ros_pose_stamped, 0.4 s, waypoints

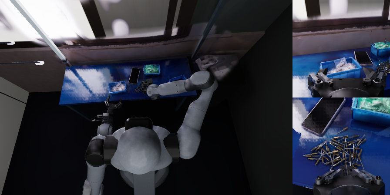R 500 -53 9, 43 12 -90, 26 -97 0, 3. L 416 205 106, 95 -16 -25, -17 -98 -1, 90. Camera -39 -19 1201, 37 -2 -93, -4 -100 0
right_pose: {position: {x: 0.5003, y: -0.0530, z: 0.0093}, orientation: {x: -0.966, y: -0.125, z: -0.224, w: 0.031}}
right_gripper: {position: 0.0028}
left_pose: {position: {x: 0.4165, y: 0.2049, z: 0.1061}, orientation: {x: 0.789, y: -0.072, z: 0.609, w: 0.049}}
left_gripper: {position: 0.0898}

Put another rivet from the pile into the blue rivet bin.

right_pose: {position: {x: 0.4831, y: -0.0618, z: 0.0291}, orientation: {x: -0.966, y: -0.126, z: -0.224, w: 0.031}}
right_gripper: {position: 0.0000}
